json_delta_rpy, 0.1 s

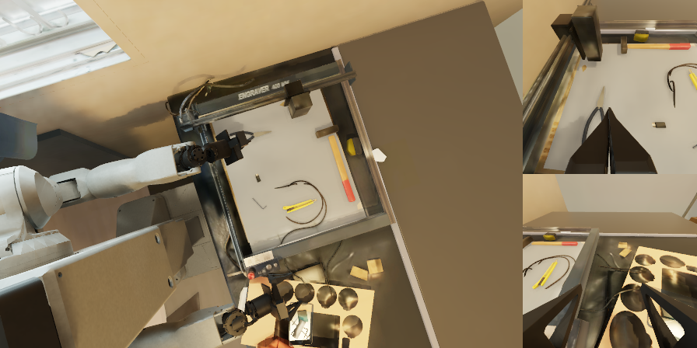R 445 -234 131, 93 3 -36, 3 -100 0, 89. L 445 264 108, 78 8 -62, 7 -100 -5, 0. Camera 441 104 1068, 2 5 -100, 95 -30 0

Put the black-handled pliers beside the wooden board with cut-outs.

{"left": {"position": {"x": 0.2, "y": 0.6, "z": -0.8}, "rotation": {"roll": 0.0, "pitch": 0.0, "yaw": -0.3}}}
